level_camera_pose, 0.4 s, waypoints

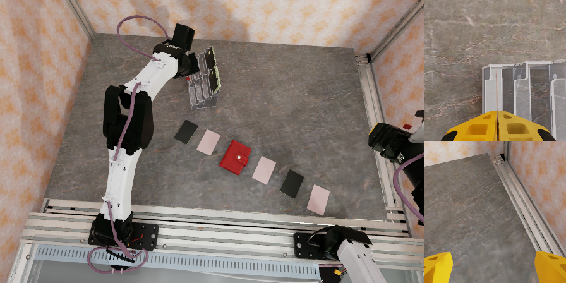R 436 499 219, 31 58 75, 93 0 -38, 66. L -84 728 587, 8 85 52, 97 -19 16, 0. Camera 780, 1 93 37, 100 -1 0
R609625305531558575593500462066 L479682397508585552597481516000

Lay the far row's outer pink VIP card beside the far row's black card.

L477672394511582556596477515000
